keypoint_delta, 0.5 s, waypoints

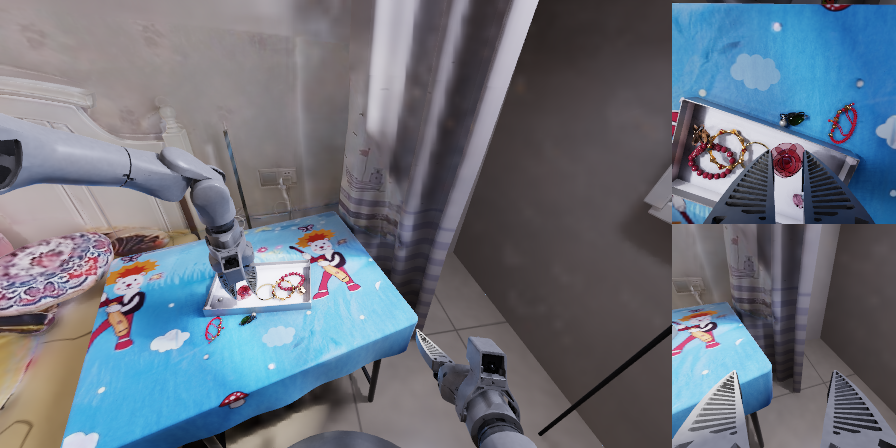R 253 565 342, 12 47 88, 99 0 -13, 119. L -253 591 500, -1 100 8, -91 2 -40, 39. Base. Camera 670, 0 59 81, 100 0 0

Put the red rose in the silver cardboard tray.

R500500500 L497545575535495551466496512 B500500500
